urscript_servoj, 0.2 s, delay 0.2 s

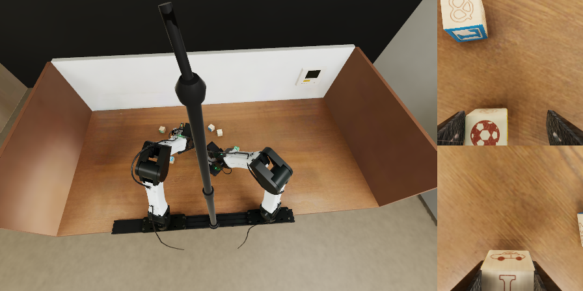R joints 43 99 53 -23 0 -3, 264 3 40, 25 25 -94, 72 -69 0, 30. L joints -20 112 65 -19 -20 -39, 420 159 35, 48 19 -86, 39 -92 2, 64. Camera -171 0 995, 52 -3 -86, -7 -100 0
servoj([0.7466, 1.7223, 0.9309, -0.3942, -0.0076, -0.0478]) # right
rq_move(179) # right
servoj([-0.3512, 1.9611, 1.1355, -0.3244, -0.3561, -0.6724]) # left
rq_move(93) # left

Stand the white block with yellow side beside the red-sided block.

servoj([0.7467, 1.7576, 0.9269, -0.3890, -0.0106, -0.0374]) # right
rq_move(206) # right
servoj([-0.3376, 1.9584, 1.0985, -0.3197, -0.3456, -0.6512]) # left
